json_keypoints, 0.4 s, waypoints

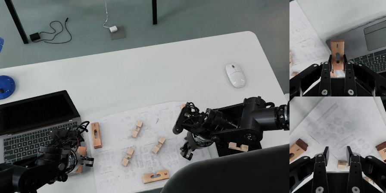R 323 -112 57, 13 17 -98, -82 58 -1, 38. L 331 258 56, 25 -7 -97, 30 95 1, 28. Camera 85 72 964, 44 -7 -90, -16 -99 0
{"right": {"points": [307.4, -132.6, 173.9, 346.5, -128.8, 56.8, 299.0, -95.2, 56.5]}, "left": {"points": [301.9, 266.8, 171.5, 338.6, 281.1, 55.7, 324.2, 235.3, 55.4]}}

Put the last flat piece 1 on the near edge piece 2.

{"right": {"points": [296.5, -252.1, 181.1, 327.8, -255.9, 61.8, 277.4, -229.0, 61.4]}, "left": {"points": [267.8, 162.1, 186.8, 301.7, 150.1, 71.0, 275.4, 127.0, 71.0]}}
